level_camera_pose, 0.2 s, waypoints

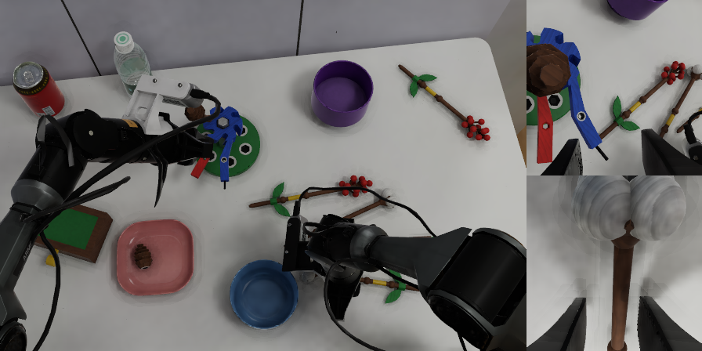R 142 998 189, 22 97 -4, 15 1 99, 30. L -101 806 356, 55 77 32, 82 -45 -35, 37. Camera 1018, 0 94 35, 100 0 0
R535750297522597496515501599030 L475702339555577532582455465037

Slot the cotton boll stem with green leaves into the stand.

R536751298523597496515500599000 L477701337554577532583456466036
